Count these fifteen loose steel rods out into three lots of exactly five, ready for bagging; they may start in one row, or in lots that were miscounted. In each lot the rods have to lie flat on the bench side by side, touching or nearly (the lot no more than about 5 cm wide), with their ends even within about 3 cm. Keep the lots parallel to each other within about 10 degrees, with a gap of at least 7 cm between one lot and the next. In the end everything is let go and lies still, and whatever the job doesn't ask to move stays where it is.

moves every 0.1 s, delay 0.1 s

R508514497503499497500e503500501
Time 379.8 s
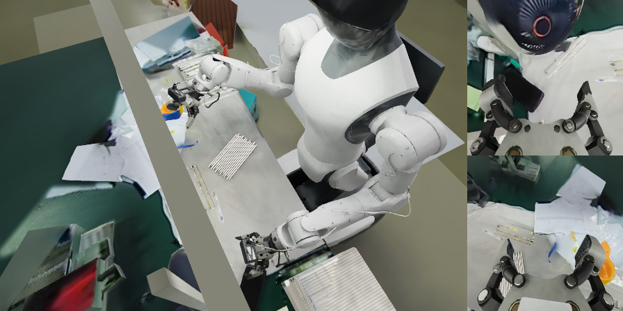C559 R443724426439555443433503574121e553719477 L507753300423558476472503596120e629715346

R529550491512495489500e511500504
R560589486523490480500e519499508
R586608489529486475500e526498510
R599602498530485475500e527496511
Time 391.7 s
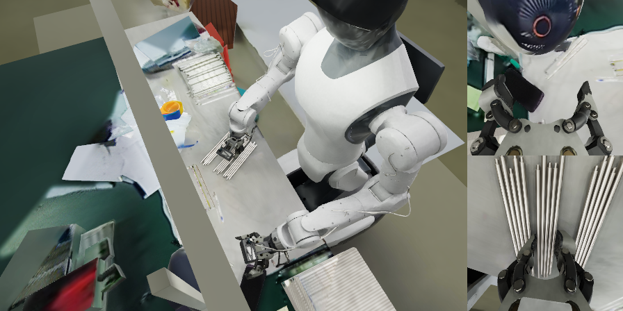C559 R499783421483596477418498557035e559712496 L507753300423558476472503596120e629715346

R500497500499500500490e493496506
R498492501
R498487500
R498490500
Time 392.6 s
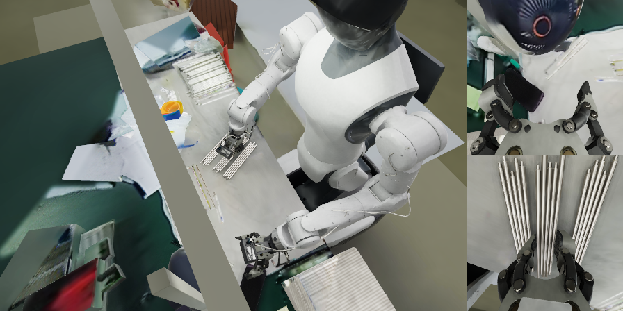C559 R499781422483596477418499557035e558711498 L507753300423558476472503596120e629715346

hold
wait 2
R504497495
R508494489
R517496475
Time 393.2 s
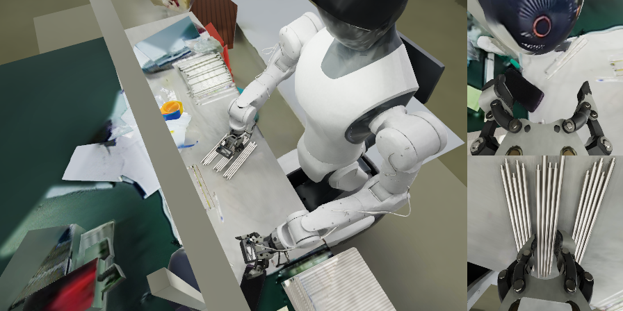C559 R499780421482596477418498557035e558711497 L507753300423558476472503596120e629715346

R523498465
R528499457499498499490
R529499455e499512475
R529499454e500512473
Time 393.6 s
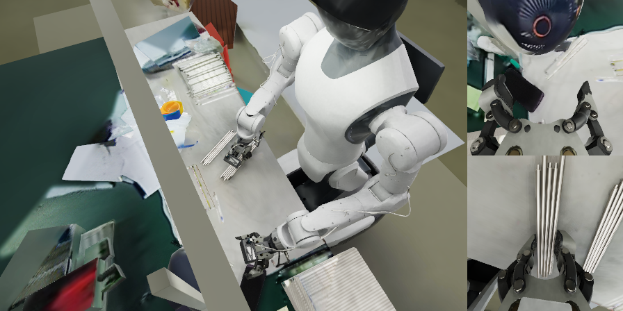C559 R508779409483596478418498557035e560715490 L507753300423558476472503596120e629715346

R529499455
R529499456
R528499458499498500490
R521504469
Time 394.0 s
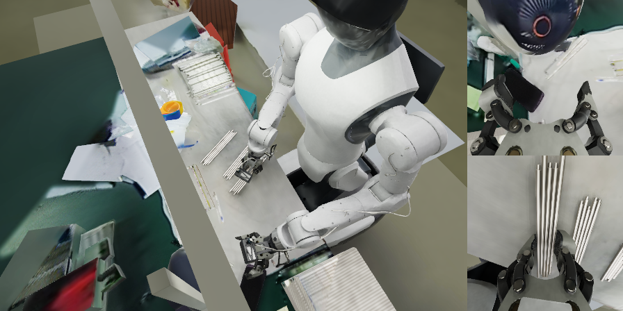C559 R519779392483596478417498556035e561719479 L507753300423558476472503596120e629715346

R514509478
R506510490
R502508495
R500505498
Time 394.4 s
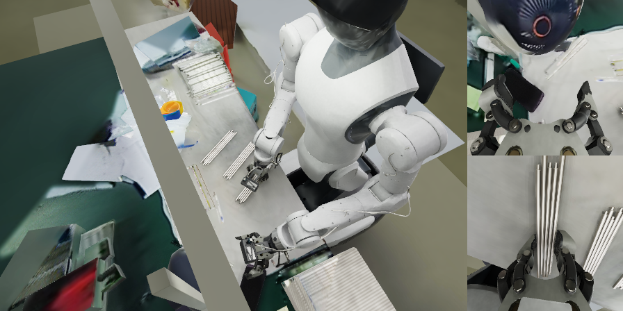C559 R524782386483596477417499555035e563720473 L507753300423558476472503596120e629715346

R501503498
R501501498
hold
hold
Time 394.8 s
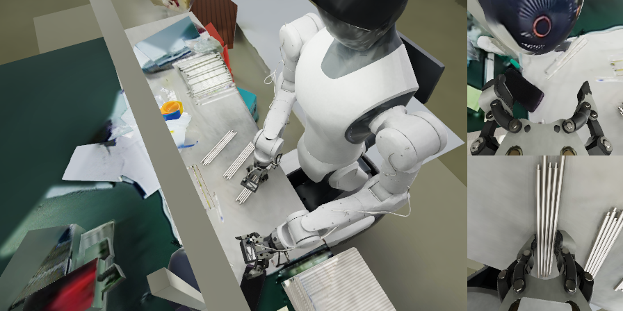C559 R524783386483596477417498555035e563720473 L507753300423558476472503596120e629715346

hold
hold
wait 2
R500499500500500500514
R500499500500500500509
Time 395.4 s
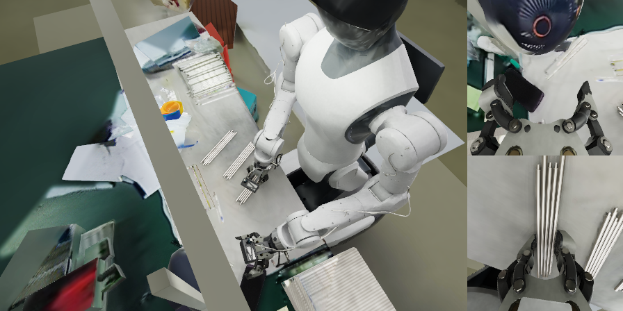C559 R524783385483596477417498555036e563720473 L507753300423558476472503596120e629715346

R500495500500500500505
R500491500
R493479499496500502505
R486471498492500505505
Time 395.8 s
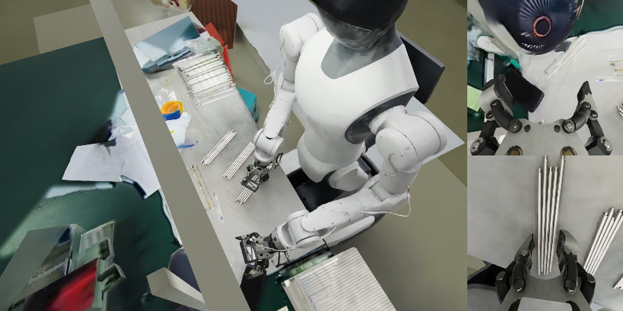C559 R524780384483595476417499555044e562720474 L507753300423558476472503596120e629715346

R478469500490500507540
R476470501491500507540
R478476501491500507540
R482481500491500506540
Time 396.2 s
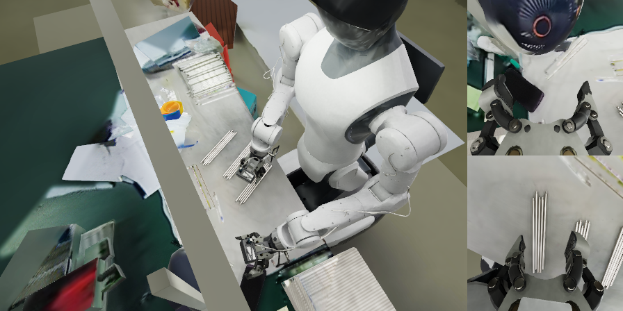C559 R515767382474589462417499555086e561719479 L507753300423558476472503596120e629715346

R491492504496500503528
R497499504499500501513
R501502503
R501502503
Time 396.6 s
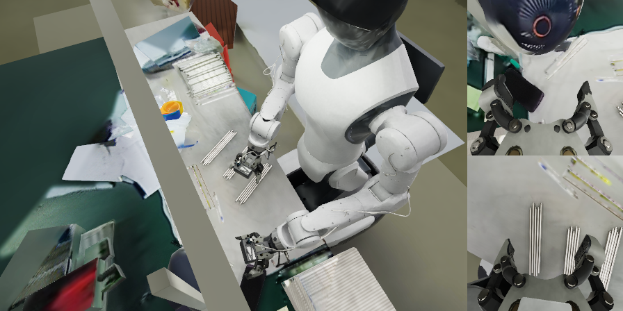C559 R512763382470585456417499555120e561718482 L507753300423558476472503596120e629715346

R500501502
R500501502
hold
hold
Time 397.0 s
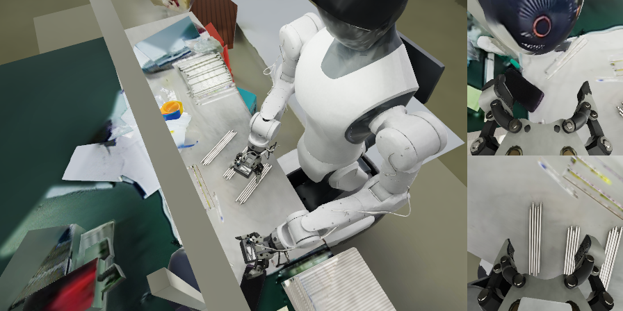C559 R512764383470585456417499555120e561718482 L507753300423558476472503596120e629715346

hold
hold
hold
hold
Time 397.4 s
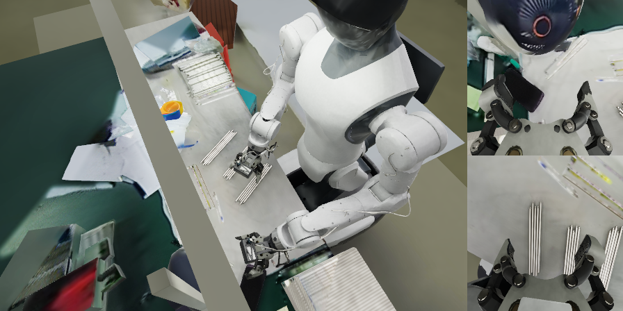C559 R512764383470585456417499555120e561718482 L507753300423558476472503596120e629715346

hold
hold
hold
hold
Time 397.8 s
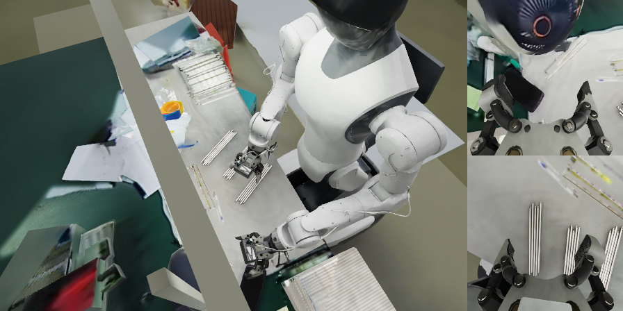C559 R512764383470585456417499555120e561718482 L507753300423558476472503596120e629715346

done
